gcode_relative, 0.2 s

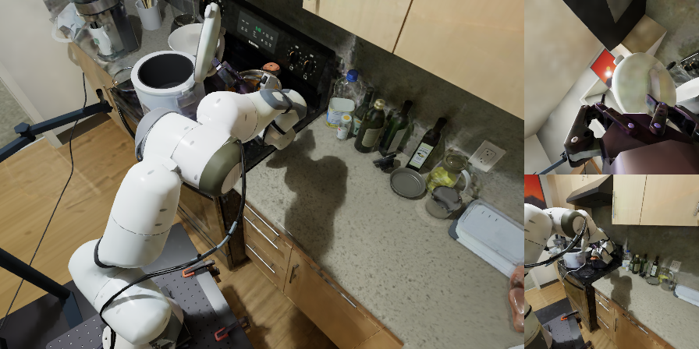R 526 498 864, -19 87 45, 58 47 -66, 88. Camera 131 -335 1528, 32 48 -82, 83 -56 0

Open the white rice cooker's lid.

M2
